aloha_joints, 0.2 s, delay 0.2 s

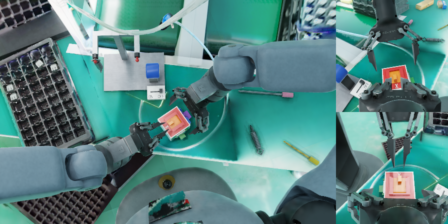R joints -145 -33 82 113 38 -14 -38, 302 -105 91, -14 47 -87, 97 24 -2, 103. L joints 138 56 -64 -128 -70 0 -19, 292 -54 121, 19 -69 -69, -98 -14 -13, 19. Camera 154 -17 1129, 17 -6 -98, -33 -94 0
[2.413, 0.980, -1.109, -2.226, -1.222, -0.004, -0.333, 0.19, -2.527, -0.571, 1.430, 1.981, 0.659, -0.250, -0.662, 0.99]

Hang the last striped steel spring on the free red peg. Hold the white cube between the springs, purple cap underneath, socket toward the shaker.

[2.379, 1.033, -1.022, -2.217, -0.936, 0.005, -0.379, 0.29, -2.459, -0.468, 1.428, 2.052, 0.789, -0.473, -0.692, 0.91]
